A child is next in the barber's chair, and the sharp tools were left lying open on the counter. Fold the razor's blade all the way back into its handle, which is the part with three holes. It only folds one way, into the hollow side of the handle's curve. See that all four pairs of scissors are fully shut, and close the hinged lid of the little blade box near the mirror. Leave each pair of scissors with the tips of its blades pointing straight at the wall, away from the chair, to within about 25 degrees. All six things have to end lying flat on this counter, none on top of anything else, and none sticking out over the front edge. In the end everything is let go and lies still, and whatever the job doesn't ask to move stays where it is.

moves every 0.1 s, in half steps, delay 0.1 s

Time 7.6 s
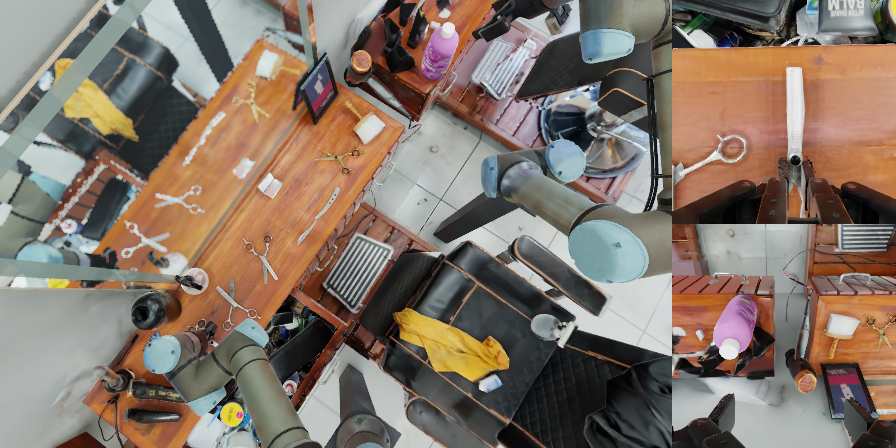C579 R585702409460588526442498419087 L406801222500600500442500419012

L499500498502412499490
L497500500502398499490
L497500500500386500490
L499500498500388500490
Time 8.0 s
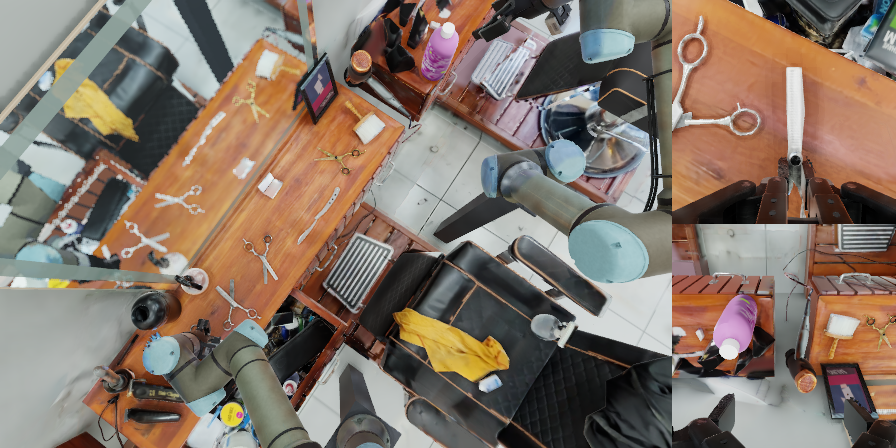C579 R585702409460588526442498419087 L406801222500600500492500400012

L498500497500388500490
L499500498500388500490
L499500498500386500490
L497500500500386500490
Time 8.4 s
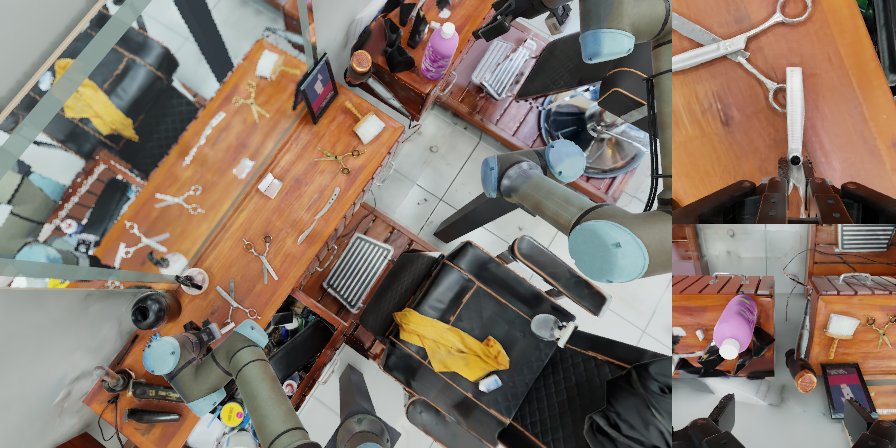C579 R585702409460588526442498419087 L406801221500600500560500420012

L497500500502386499490
L497502500502388499490
L496502498500386500490
L497504500499388498490
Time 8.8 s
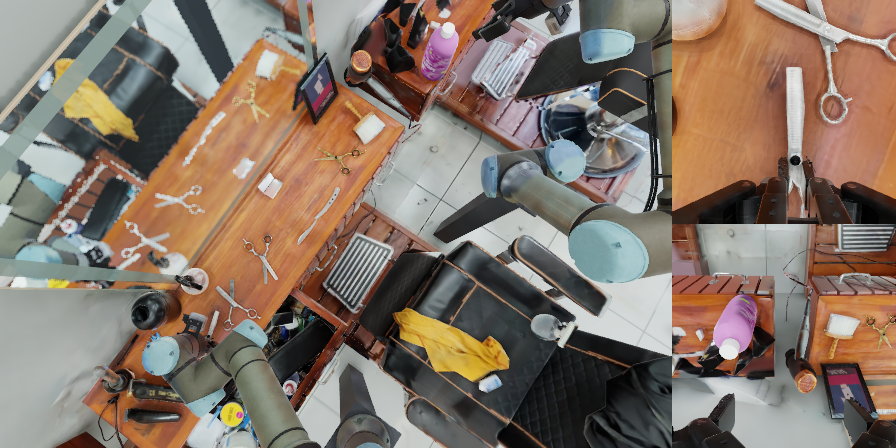C579 R585702409460588526442498419087 L405800221500600501598500480012

L497504500499388498490
L499506498502388499490
L499506498500396500490
L499508498500406500490
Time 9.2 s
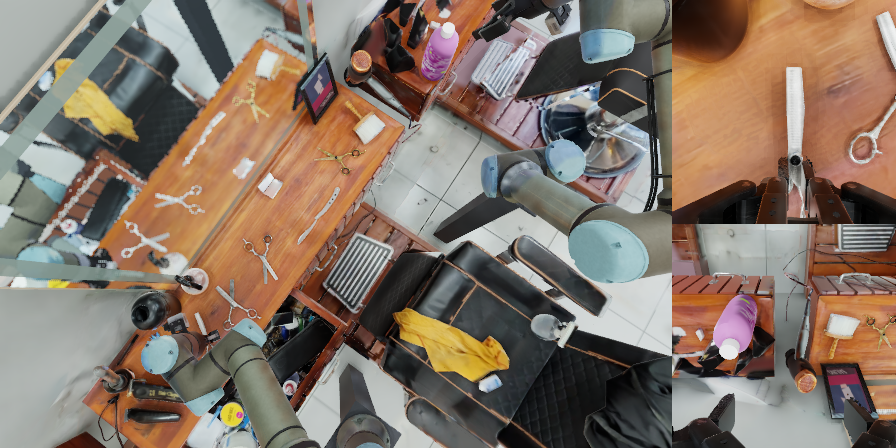C579 R585702409460588526442498419087 L405801221500600501587500549012

L499520498499436498490
L497530500500458500490
L499528498500484500490
L502518499500492500490
